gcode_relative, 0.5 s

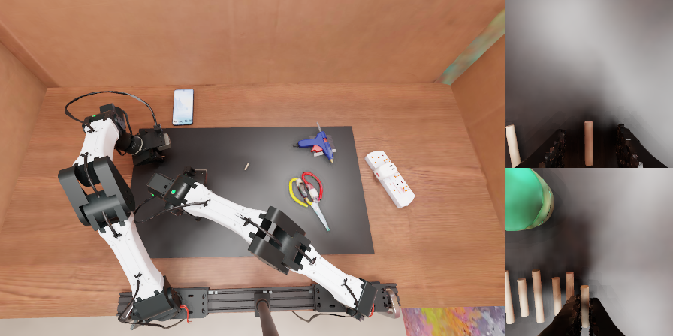R 284 183 27, 19 -2 -98, -1 -100 2, 4. L 455 329 19, 9 -41 -91, -96 -26 2, 30. Camera 80 33 853, 36 -2 -93, -3 -100 1

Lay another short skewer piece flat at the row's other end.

T1 G91 G1 X0.0 Y-0.9 Z0.0 A0.0 B0.0 C0.0 S18.7
T2 G91 G1 X-0.3 Y-0.9 Z-0.2 A-0.1 B-0.1 C0.0 S0.0
